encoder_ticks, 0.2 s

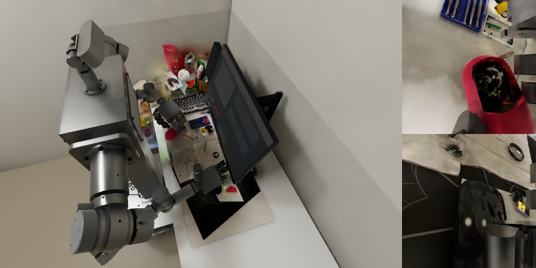R joints -133 100 -131 116 46 15 123, 338 -143 43, 4 60 -80, -96 26 14, 83, tips -60 -45 148, -85 -142 146, -58 -157 143, -6 -90 64. L joints -52 -90 -103 121 -94 -78 -75, 223 139 72, -7 -5 -100, 74 -67 -1, 48, tips -57 82 129, -68 144 127, -40 155 127, -11 105 32. Camera 181 -537 973, 16 55 -82, 96 -28 0
537,3187,555,3371,2574,2218,3447,83,-60,-45,148,-85,-142,146,-58,-157,143,-6,-90,64,1459,1026,877,3430,976,1162,1195,48,-57,82,129,-68,144,127,-40,155,127,-11,105,32

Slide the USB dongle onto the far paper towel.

535,3197,544,3362,2566,2233,3441,87,-60,-46,148,-84,-142,146,-58,-157,143,-6,-90,64,1459,1026,877,3430,976,1162,1195,47,-57,82,129,-68,144,127,-40,155,127,-11,105,32
